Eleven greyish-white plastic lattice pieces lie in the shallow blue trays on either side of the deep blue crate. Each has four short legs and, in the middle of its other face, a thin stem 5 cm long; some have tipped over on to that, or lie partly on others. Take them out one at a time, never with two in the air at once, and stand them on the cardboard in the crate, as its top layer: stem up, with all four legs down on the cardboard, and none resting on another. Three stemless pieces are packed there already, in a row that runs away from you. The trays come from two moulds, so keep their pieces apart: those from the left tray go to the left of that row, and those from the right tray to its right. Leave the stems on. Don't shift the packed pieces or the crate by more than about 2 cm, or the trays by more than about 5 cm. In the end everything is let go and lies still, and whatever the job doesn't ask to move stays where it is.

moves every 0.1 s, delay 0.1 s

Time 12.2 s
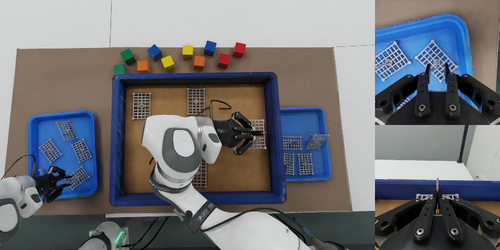C583 R558643257595530501501499400005e567600173 L373703211518598498492499400030e395586110

R503527496501500503495 L505514502501503497500
R503524496501501503495 L504510502501502497500
R503522496501501503495 L504506503501502497500
R502518496501501504495 L504504503501502497500
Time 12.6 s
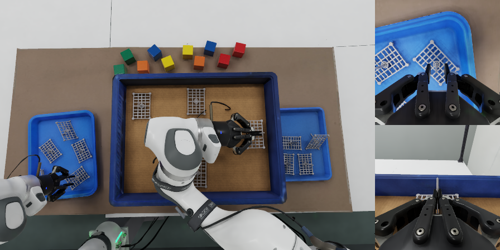C583 R559648257596529502502499400005e567600173 L373707211518598498491499400030e394585112

R501515496501501504495 L504502503500502497500
R501513496501501504495 L504502503500502497500
R500512496501501504495 L504502503500502497500
R501512496501501504495 L503502503500502497500
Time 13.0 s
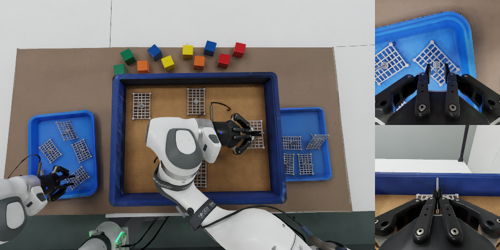C583 R559649257596529502502499400005e567600173 L374707211518598498491499400030e394585113

R501512496501501503495 L502501503
R502509497 L501500503
R502505498 L500499503
R502501498 L500498503
